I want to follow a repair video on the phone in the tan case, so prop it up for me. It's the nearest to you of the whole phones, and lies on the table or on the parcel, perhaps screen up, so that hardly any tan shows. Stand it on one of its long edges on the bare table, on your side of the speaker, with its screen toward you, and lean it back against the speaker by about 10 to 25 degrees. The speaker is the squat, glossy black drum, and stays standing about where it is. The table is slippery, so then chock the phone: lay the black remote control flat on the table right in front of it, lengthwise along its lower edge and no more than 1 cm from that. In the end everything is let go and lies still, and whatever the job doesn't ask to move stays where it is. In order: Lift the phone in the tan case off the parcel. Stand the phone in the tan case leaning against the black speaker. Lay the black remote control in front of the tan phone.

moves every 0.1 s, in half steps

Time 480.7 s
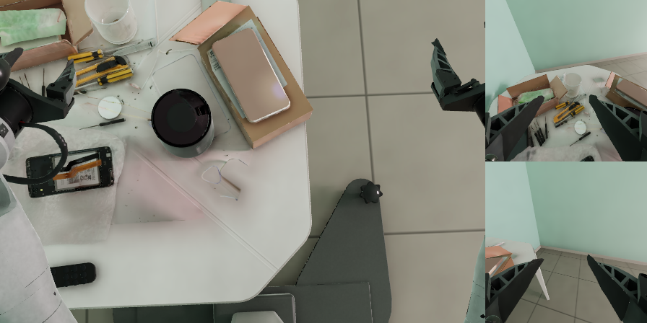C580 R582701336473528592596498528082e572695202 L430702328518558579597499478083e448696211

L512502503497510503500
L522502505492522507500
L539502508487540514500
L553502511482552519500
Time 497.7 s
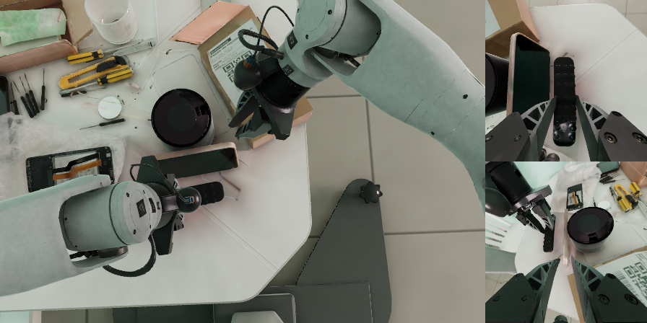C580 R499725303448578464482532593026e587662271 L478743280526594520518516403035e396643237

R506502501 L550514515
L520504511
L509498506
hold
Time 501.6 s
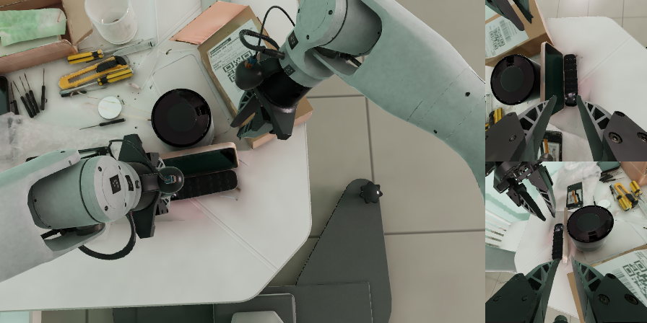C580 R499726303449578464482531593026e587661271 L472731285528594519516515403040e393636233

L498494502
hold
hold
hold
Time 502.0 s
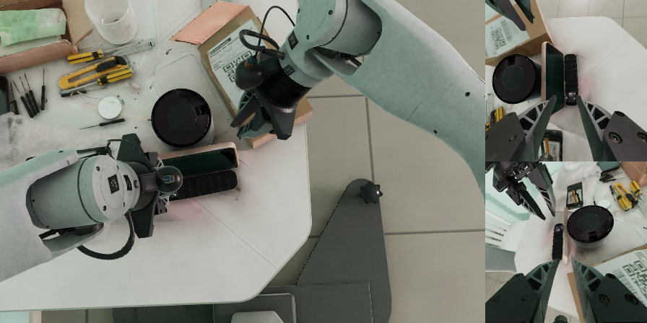C580 R499726303449578464482531593026e587661271 L472731285528594520516515403040e393636233

hold
hold
hold
hold
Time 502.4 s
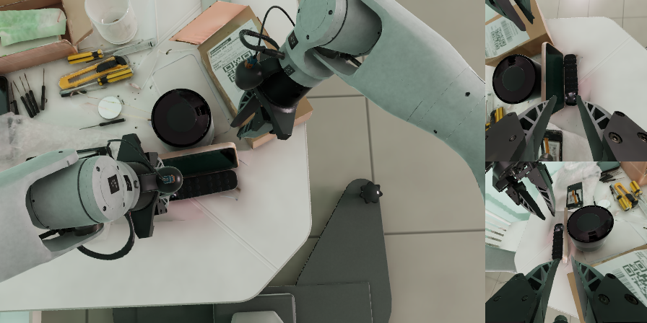C580 R499726303449578464482531593026e587661271 L472731285528594520516516403040e393636233

hold
hold
hold
hold
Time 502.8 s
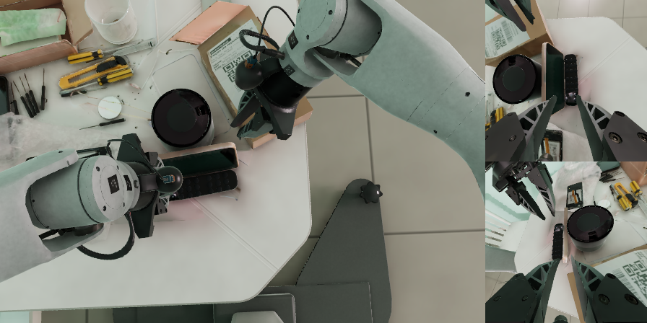C580 R499726303449578464482531593026e587661271 L472731285528594520516516403040e393636233

done
